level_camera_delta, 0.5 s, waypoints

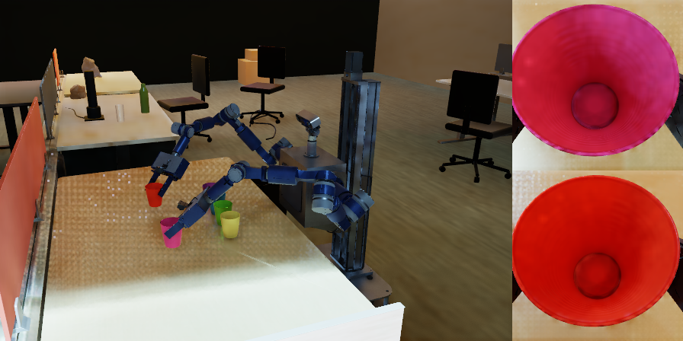R -429 754 1811, -44 70 -57, -79 0 61, 75. L -282 726 1415, -71 69 12, 16 0 99, 73. Base. Camera 854, 0 34 94, 100 0 0

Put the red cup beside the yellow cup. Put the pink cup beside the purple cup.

R597469341501474507477 L500500500500500500478 B500500499
